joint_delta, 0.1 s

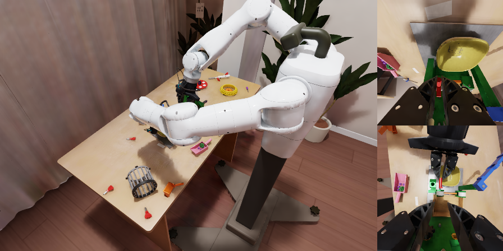R joints 27 -87 -51 -83 98 31 22, 460 46 157, 13 24 -96, 98 -16 9, 30. L joints 13 -52 16 -59 136 7 63, 476 123 86, -10 -63 -77, 99 -14 -1, 10. Camera -54 745 856, 41 -59 -69, -82 -57 0

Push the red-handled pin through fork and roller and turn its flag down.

R500500500500500500500499 L497500503493502496494490
